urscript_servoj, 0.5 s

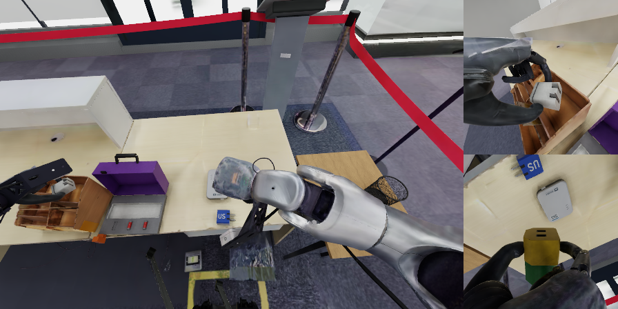R joints -56 -17 70 -90 69 28 -18, 419 -25 217, 52 0 -85, 39 89 24, 41, tips 72 93 130, 61 146 131, 38 110 68, 21 117 74, -1 120 70. L joints -49 59 -69 -68 15 2 18, 470 516 158, 15 -21 -97, -82 -58 0, 40, tips 54 -96 136, 44 -151 138, 17 -116 74, -1 -125 83, -22 -128 77. Camera 227 -33 638, 58 1 -82, -3 -100 -3
servoj([-0.9712, -0.2998, 1.2177, -1.5633, 1.2043, 0.4870, -0.3077]) # right
rq_move(154) # right
set_thumb([0.072, 0.093, 0.130]) # right
set_index([0.061, 0.146, 0.131]) # right
set_middle([0.038, 0.110, 0.068]) # right
set_ring([0.021, 0.117, 0.074]) # right
set_little([-0.001, 0.120, 0.070]) # right
servoj([-0.8603, 1.0237, -1.2095, -1.1880, 0.2614, 0.0270, 0.3188]) # left
rq_move(157) # left
set_thumb([0.054, -0.096, 0.136]) # left
set_index([0.044, -0.151, 0.138]) # left
set_middle([0.017, -0.116, 0.074]) # left
set_ring([-0.001, -0.125, 0.083]) # left
set_little([-0.022, -0.128, 0.077]) # left

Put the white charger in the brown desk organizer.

rq_move(184) # right
set_thumb([0.072, 0.092, 0.130]) # right
servoj([-0.8499, 1.0023, -1.2180, -1.1555, 0.2504, 0.0367, 0.3061]) # left
rq_move(112) # left
set_thumb([0.054, -0.093, 0.137]) # left
